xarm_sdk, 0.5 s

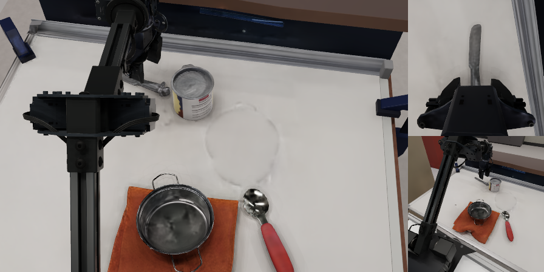R 469 64 47, 3 5 -100, 96 -29 1, 41. Camera -21 -105 596, 56 9 -83, 15 -99 0
arm.set_servo_cartesian([469.4, 64.3, 46.5, 179.3, -3.2, 73.1])
arm.set_gripper_position(629)

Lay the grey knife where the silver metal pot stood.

arm.set_servo_cartesian([470.1, 73.7, 10.5, 179.0, -3.5, 72.5])
arm.set_gripper_position(645)
